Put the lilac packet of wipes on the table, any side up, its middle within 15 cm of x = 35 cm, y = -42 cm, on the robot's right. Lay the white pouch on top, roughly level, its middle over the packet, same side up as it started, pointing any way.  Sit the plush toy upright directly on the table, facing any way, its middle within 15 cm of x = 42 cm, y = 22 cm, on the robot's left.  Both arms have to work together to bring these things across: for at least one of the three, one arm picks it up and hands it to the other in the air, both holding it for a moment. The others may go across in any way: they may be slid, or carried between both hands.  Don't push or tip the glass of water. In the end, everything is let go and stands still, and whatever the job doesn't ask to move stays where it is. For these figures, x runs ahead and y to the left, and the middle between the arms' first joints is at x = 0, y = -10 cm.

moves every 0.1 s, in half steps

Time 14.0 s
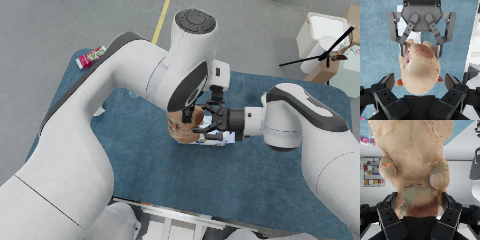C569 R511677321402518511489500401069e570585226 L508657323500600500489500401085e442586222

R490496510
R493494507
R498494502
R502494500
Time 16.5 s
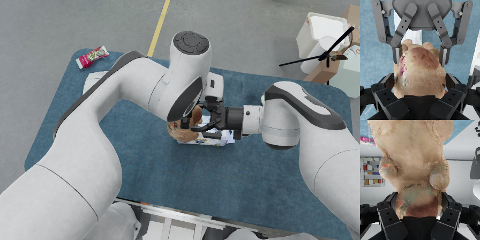C569 R509677322402518511489500401068e569585227 L506672324500600500490500400085e443585224

L502516502
L500512502500500500460
L500508500500500500460
L500506500500500500460
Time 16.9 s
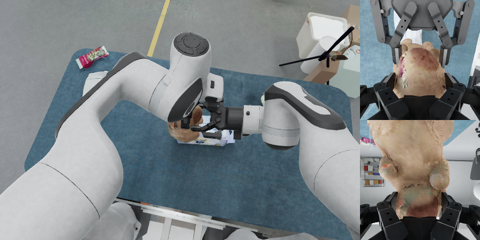C569 R510677322402519511489500401068e569585227 L507673324500600500490500400079e443585224

R498496500 L500506500500500500460
R498496500 L500506500500500500460
L500508500500500500460
L500508500
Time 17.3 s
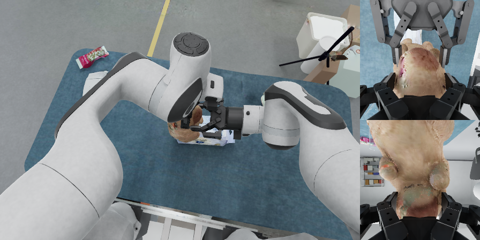C569 R510677323402518511489500401068e569585227 L507672324500600500490500401079e443585224

L500508500
L500508500
L500508500
L500510500
L500510500
L502510500
L502510500
L502510500
L502510500
L502510500
L502510500
R500500500500498500517 L502510500
R500500500500498500517 L502510500
R500500500500498500517 L502510500
